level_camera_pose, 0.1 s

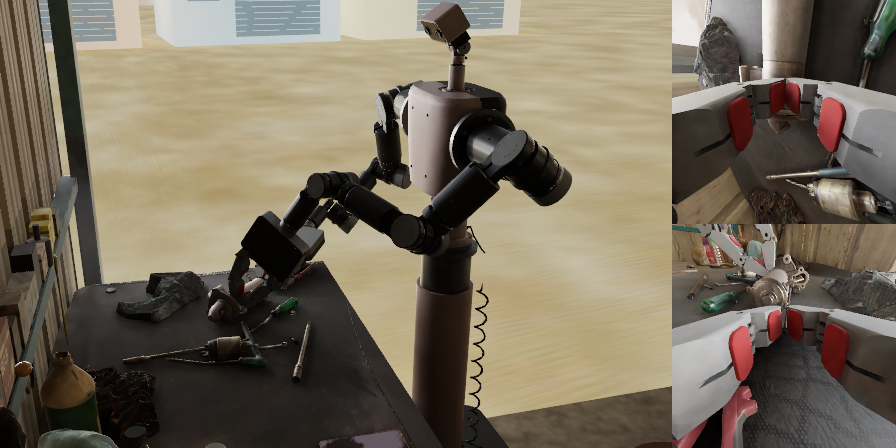R -205 834 1808, -42 25 -87, -90 -1 43, 14. L -251 801 1633, -51 81 28, 71 58 -39, 11. Base. Camera 856, 0 34 94, 100 0 0
R449708702458525413410499543014 L437700658449581528571558461011 B500500500

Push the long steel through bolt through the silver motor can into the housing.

R449708702458525413410499543008 L438701659450582528572557461011
